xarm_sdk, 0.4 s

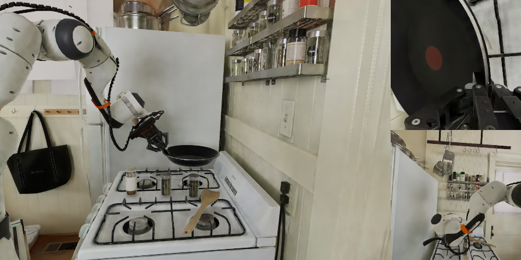R 656 240 129, 43 -45 -78, -55 56 -62, 5. Camera 76 -650 438, 64 75 -18, 77 -64 3
arm.set_servo_cartesian([656.0, 239.8, 129.4, -141.4, -0.6, -135.8])
arm.set_gripper_position(53)

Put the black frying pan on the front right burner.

arm.set_servo_cartesian([655.7, 232.1, 151.4, -140.9, -0.4, -135.7])
arm.set_gripper_position(1)
